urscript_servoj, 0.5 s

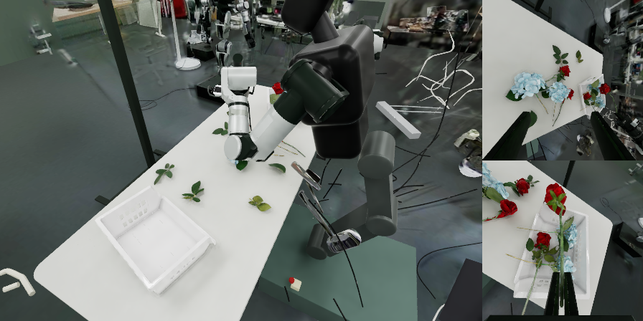R joints 22 -70 -26 -47 42 -66 -28, 177 -670 264, 65 17 -74, 52 -81 27, 4. L joints -47 23 -20 -126 42 95 18, 350 -10 347, 33 -54 -77, 10 -79 60, 87. Camera -157 845 880, 38 -65 -66, -87 -50 -1
servoj([0.3889, -1.2173, -0.4620, -0.8238, 0.7389, -1.1592, -0.4820]) # right
rq_move(243) # right
servoj([-0.8283, 0.4070, -0.3512, -2.2006, 0.7403, 1.6536, 0.3171]) # left
rq_move(3) # left

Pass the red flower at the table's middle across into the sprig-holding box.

servoj([0.2384, -1.1892, -0.2847, -0.7232, 0.7512, -1.0893, -0.5316]) # right
rq_move(255) # right
